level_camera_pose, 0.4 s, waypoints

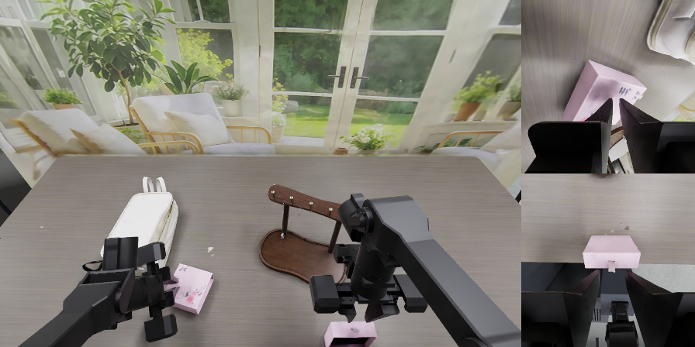R 179 548 197, 0 98 -19, 100 0 1, 30. L -201 632 298, 28 82 50, -26 -44 86, 8. Camera 681, 0 68 73, 100 0 0
R545637299500598481600500501030 L450658324528582550474456586008

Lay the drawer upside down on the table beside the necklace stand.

R545642298500596472600500501024 L450659324528582549474457586008
